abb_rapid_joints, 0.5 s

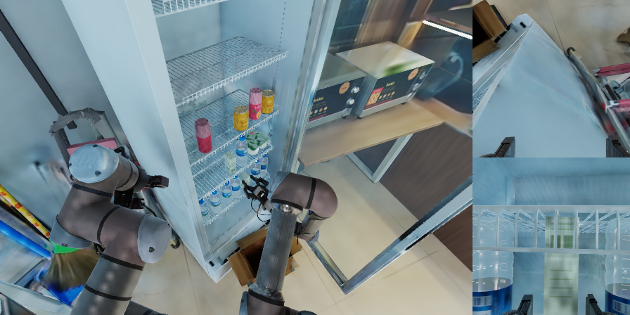R joints 71 -22 104 -261 -34 0, 684 -75 686, 80 60 0, -60 80 0, 54. L joints 71 -126 111 -102 -81 -15, 373 268 1071, 48 1 -88, 2 100 2, 87. Camera -71 -9 1666, 68 -1 -73, -2 -100 -1
T_ROB_R: MoveAbsJ [70.7,-22.3,103.8,-260.6,-33.9,-0.2], vmax, fine, tool0;
T_ROB_R: g_MoveTo 54.0;
T_ROB_L: MoveAbsJ [71.2,-126.4,111.5,-101.7,-80.6,-14.7], vmax, fine, tool0;
T_ROB_L: g_MoveTo 87.2;

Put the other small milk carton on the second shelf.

T_ROB_R: MoveAbsJ [72.0,-21.8,102.1,-259.4,-35.1,-0.2], vmax, fine, tool0;
T_ROB_R: g_MoveTo 13.6;
